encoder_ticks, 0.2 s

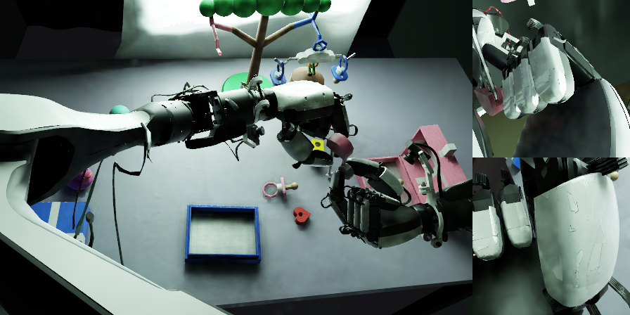R joints -62 -60 57 122 -62 9, 322 -55 165, 76 62 20, 57 -78 25, 9, tips 16 89 75, 15 53 79, 21 74 13, 40 72 5, 56 71 -7. L joints 32 -71 71 49 -46 -12, 339 -40 175, -70 -63 -34, 56 -78 28, 4, tips 27 -84 74, 28 -53 76, 20 -73 15, 36 -72 4, 53 -71 -8. Camera -5 209 702, 54 -14 -83, -9 -99 11
1345,1366,2696,3435,1344,2145,9,16,89,75,15,53,79,21,74,13,40,72,5,56,71,-7,2417,1240,2857,2601,1527,1913,4,27,-84,74,28,-53,76,20,-73,15,36,-72,4,53,-71,-8

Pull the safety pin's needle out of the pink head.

1339,1366,2695,3436,1342,2137,0,16,89,75,15,53,79,21,74,13,40,72,5,56,71,-7,2420,1239,2884,2609,1520,1910,0,27,-85,74,28,-53,76,20,-73,15,36,-72,4,53,-71,-8
